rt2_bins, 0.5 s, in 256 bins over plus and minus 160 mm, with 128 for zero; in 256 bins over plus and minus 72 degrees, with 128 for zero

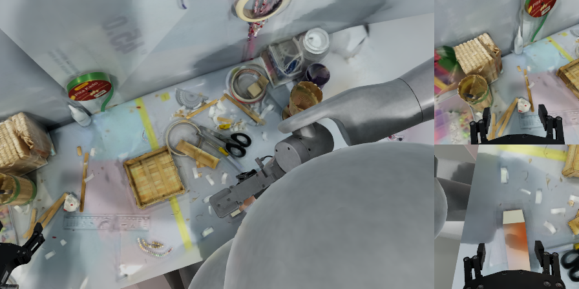R 167 -27 80, -13 33 -94, 97 24 -5, 71. L 253 428 182, 76 -29 -58, -37 -93 -2, 71. Camera 118 71 905, 22 -8 -97, -33 -94 0

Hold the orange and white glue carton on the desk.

0 139 107 122 115 121 136 0 128 128 128 128 128 128 0
